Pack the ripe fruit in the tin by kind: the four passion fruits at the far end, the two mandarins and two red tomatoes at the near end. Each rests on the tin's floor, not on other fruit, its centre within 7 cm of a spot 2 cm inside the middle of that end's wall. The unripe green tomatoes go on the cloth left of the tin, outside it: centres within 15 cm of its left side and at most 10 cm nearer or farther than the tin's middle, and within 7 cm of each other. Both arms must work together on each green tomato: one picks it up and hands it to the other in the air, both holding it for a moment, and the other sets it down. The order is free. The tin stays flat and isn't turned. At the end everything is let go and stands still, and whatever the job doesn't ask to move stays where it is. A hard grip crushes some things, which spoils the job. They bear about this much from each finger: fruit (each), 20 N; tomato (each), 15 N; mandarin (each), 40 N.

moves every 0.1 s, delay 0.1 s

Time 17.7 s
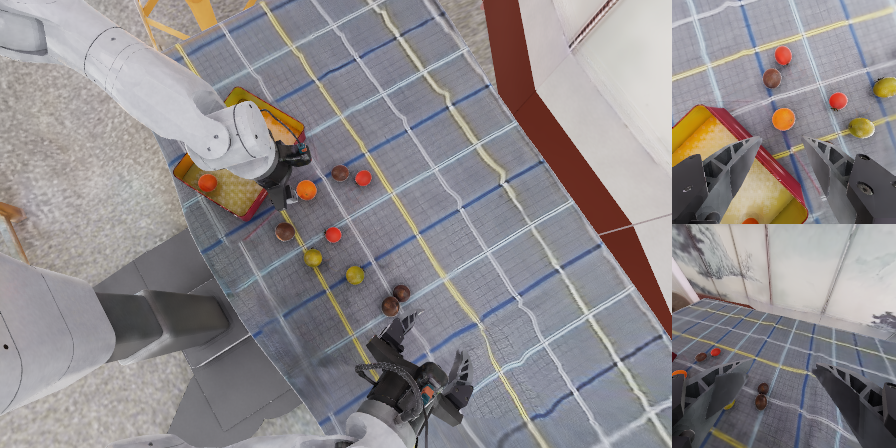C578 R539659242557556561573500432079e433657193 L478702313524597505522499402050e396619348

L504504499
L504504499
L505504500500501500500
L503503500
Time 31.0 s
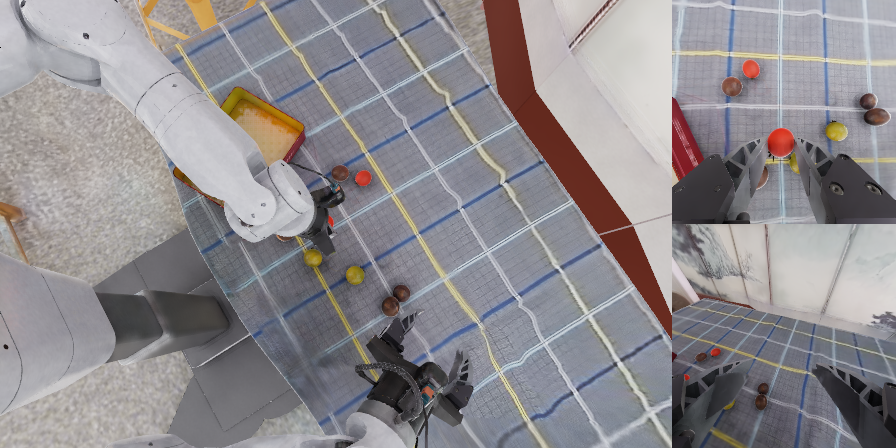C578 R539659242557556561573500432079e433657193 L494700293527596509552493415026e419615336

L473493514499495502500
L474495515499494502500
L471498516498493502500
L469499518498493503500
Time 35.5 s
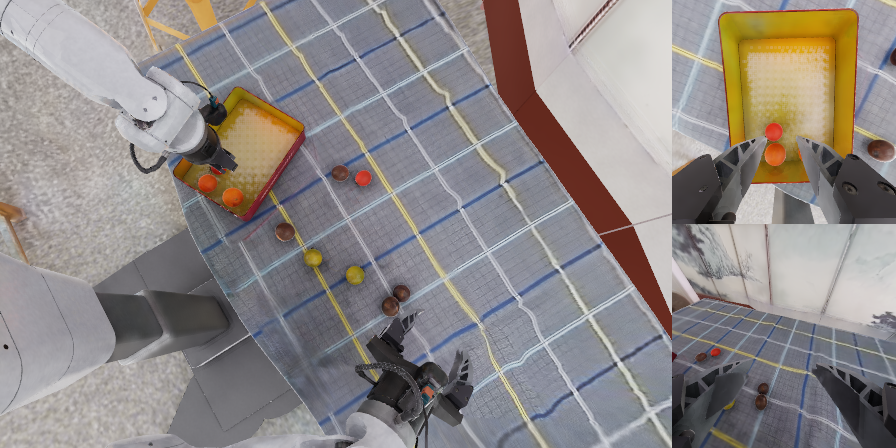C578 R539659242557556561573500432079e433657193 L444701324508599509581499442038e377606357

L534488498503507495500
L537494497503508495500
L537496497503508496500
L538497498503509495500
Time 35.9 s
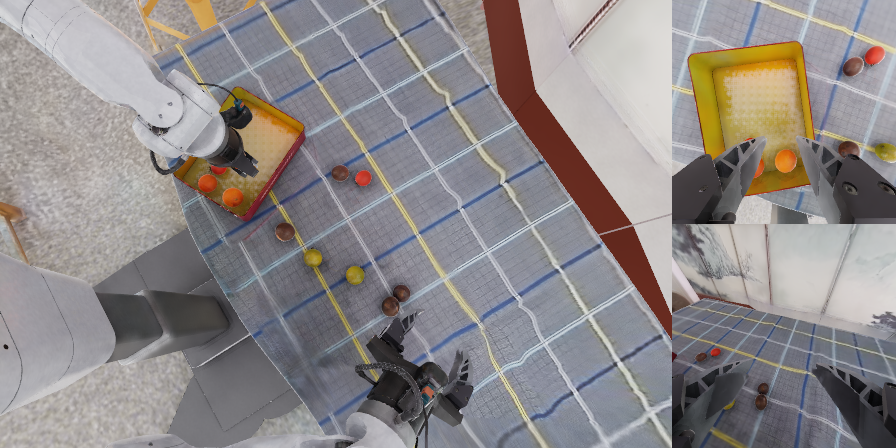C578 R539659242557556561573500432079e433657193 L456698323514598511575497434038e384607356

L539497498503509494500
L537498498503509495500
L537499497503509495505
L537499497503509495505e519508491
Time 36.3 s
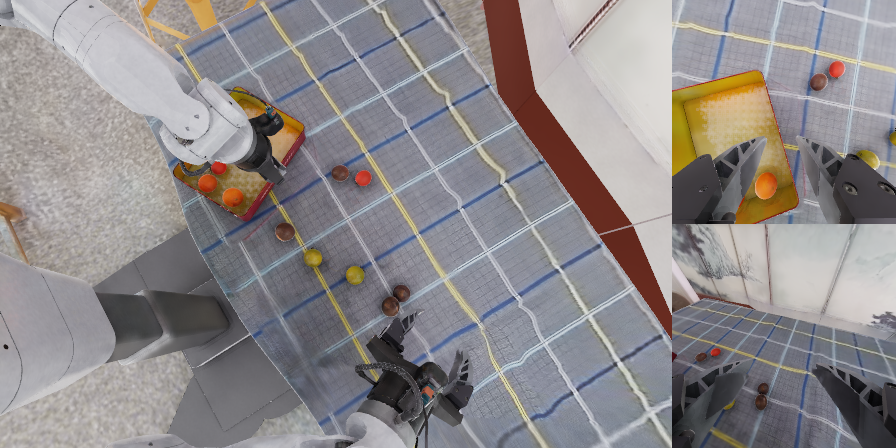C578 R539659242557556561573500432079e433657193 L473698321524596512564494423039e394609353

L535499497503508496500e518509490
L536500496503507496500
L537500496503508495500
L536499497503508495500
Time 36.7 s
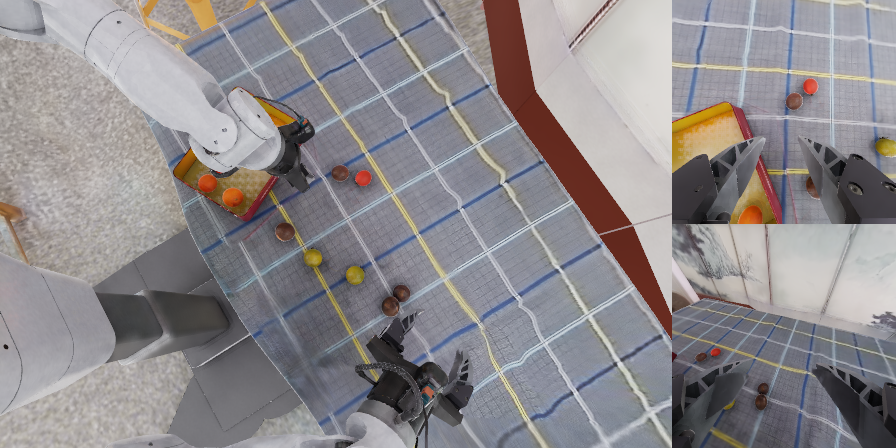C578 R539659242557556561573500432079e433657193 L488698319533594513553493415042e402611349

L534502499503507496500
L532504499502506497500
L527505500502505498500
L522503501502504498500
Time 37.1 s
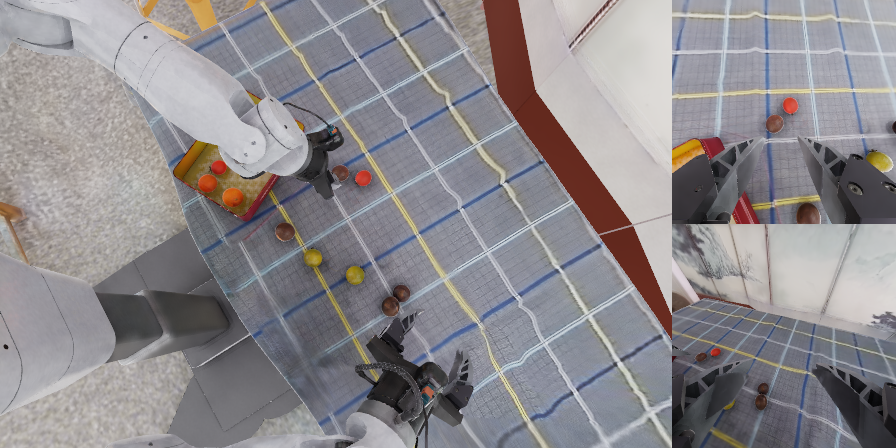C578 R539659242557556561573500432079e433657193 L499699318538592512545493411042e409612345

L516505501
L512507502e506508492
L509507502e504508493
L507506500500500500500
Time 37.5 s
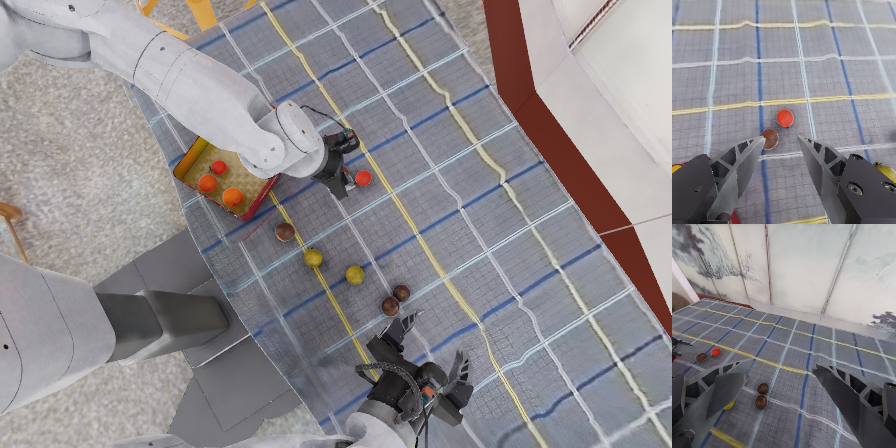C578 R539659242557556561573500432079e433657193 L505702318540591513542494410042e413613342

L506504500
L505504500
L505504500500501500500
L505504500
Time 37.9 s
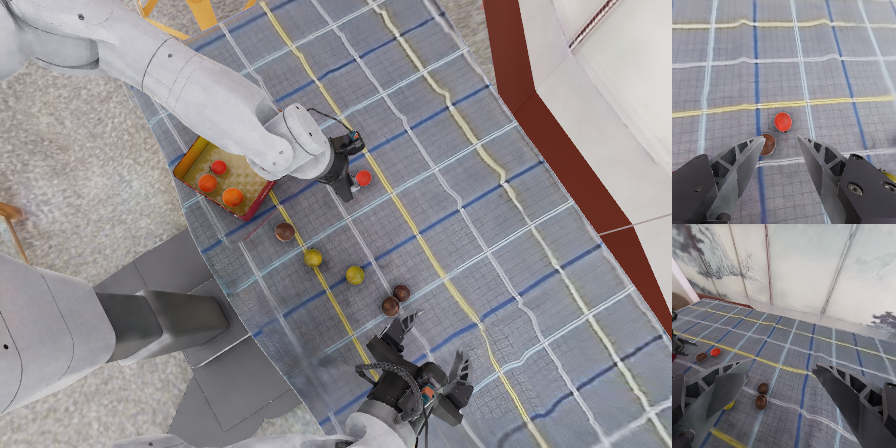C578 R539659242557556561573500432079e433657193 L508703318540591513542494409042e414615340

L504505500
L502503500
hold
hold
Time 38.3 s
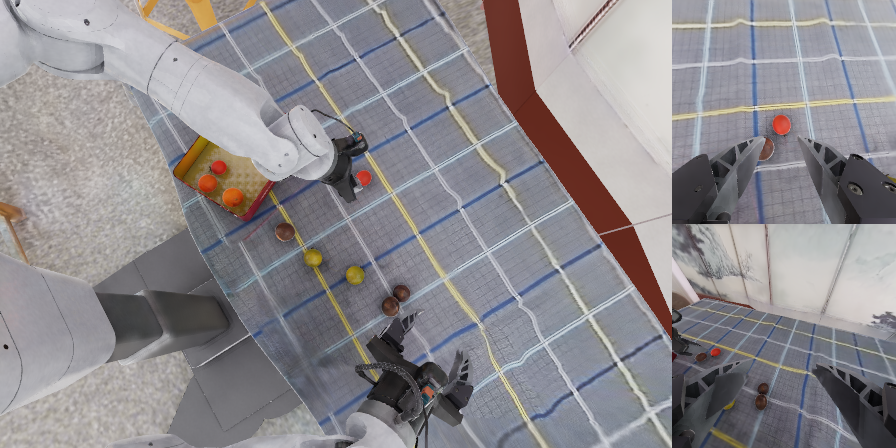C578 R539659242557556561573500432079e433657193 L509705318540591513542494409042e416616338

hold
L503506501
L506512502
L508520504500501500500
L509523505
